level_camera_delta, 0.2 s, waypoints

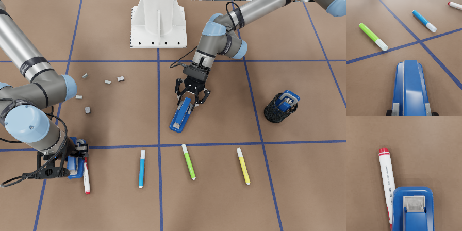R -302 770 191, 1 100 0, -99 1 -11, 55. L 89 791 411, -29 71 -64, -91 1 42, 57. Camera 807, 4 91 42, 100 -5 0

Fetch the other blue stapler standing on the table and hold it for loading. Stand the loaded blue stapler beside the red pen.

R462507442500493500460 L500500500500500500460
